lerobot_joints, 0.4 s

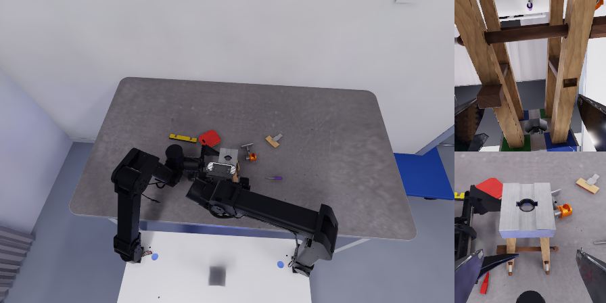R joints 70 95 83 -60 49 67, 245 -17 202, 77 -7 -63, -9 -100 0, 86. L joints -19 123 48 73 70 -172, 331 7 106, -1 -100 0, 100 -1 9, 87. Camera -108 -41 973, 50 3 -86, 5 -100 0
{"right_j1.pos": 69.9, "right_j2.pos": 95.2, "right_j3.pos": 83.5, "right_j4.pos": -60.4, "right_j5.pos": 49.4, "right_j6.pos": 67.2, "right_grip.pos": 98, "left_j1.pos": -18.8, "left_j2.pos": 123.3, "left_j3.pos": 48.3, "left_j4.pos": 73.1, "left_j5.pos": 69.9, "left_j6.pos": -172.4, "left_grip.pos": 99}

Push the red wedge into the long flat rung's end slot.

{"right_j1.pos": 69.9, "right_j2.pos": 95.2, "right_j3.pos": 83.5, "right_j4.pos": -60.4, "right_j5.pos": 49.4, "right_j6.pos": 67.2, "right_grip.pos": 100, "left_j1.pos": -18.8, "left_j2.pos": 123.2, "left_j3.pos": 48.3, "left_j4.pos": 73.4, "left_j5.pos": 70.3, "left_j6.pos": -172.8, "left_grip.pos": 100}
